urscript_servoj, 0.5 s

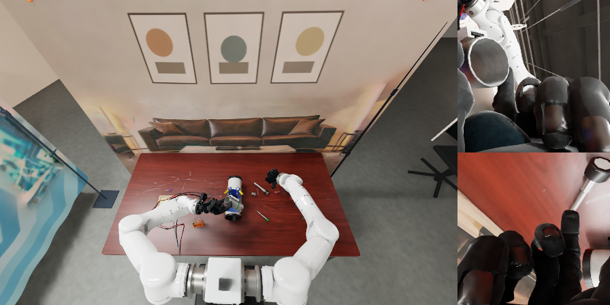R joints -31 -45 17 -60 -50 -26 3, 588 -281 133, -21 -3 -98, -94 -28 21, 32, tips -55 -133 168, -28 -171 163, -30 -151 102, -14 -149 95, -3 -130 70. L joints 27 -41 10 -87 96 51 71, 394 10 298, 59 -80 -13, -62 -55 56, 42, tips -33 126 204, -16 173 194, -1 133 118, 2 131 100, 14 126 83. Camera -71 -30 1282, 63 4 -77, 4 -100 -2
servoj([-0.5335, -0.7863, 0.2976, -1.0405, -0.8779, -0.4576, 0.0526]) # right
rq_move(170) # right
set_thumb([-0.055, -0.133, 0.168]) # right
set_index([-0.028, -0.171, 0.163]) # right
set_middle([-0.030, -0.151, 0.102]) # right
set_ring([-0.014, -0.149, 0.095]) # right
set_little([-0.003, -0.130, 0.070]) # right
servoj([0.4738, -0.7076, 0.1782, -1.5265, 1.6685, 0.8935, 1.2351]) # left
rq_move(139) # left
set_thumb([-0.033, 0.126, 0.204]) # left
set_index([-0.016, 0.173, 0.194]) # left
set_middle([-0.001, 0.133, 0.118]) # left
set_ring([0.002, 0.131, 0.100]) # left
set_little([0.014, 0.126, 0.083]) # left

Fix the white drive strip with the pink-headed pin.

servoj([-0.6641, -0.7976, 0.2405, -1.0285, -1.0716, -0.1642, -0.1501]) # right
rq_move(163) # right
set_thumb([-0.055, -0.134, 0.168]) # right
set_index([-0.027, -0.170, 0.162]) # right
rq_move(177) # left
set_index([-0.016, 0.174, 0.194]) # left
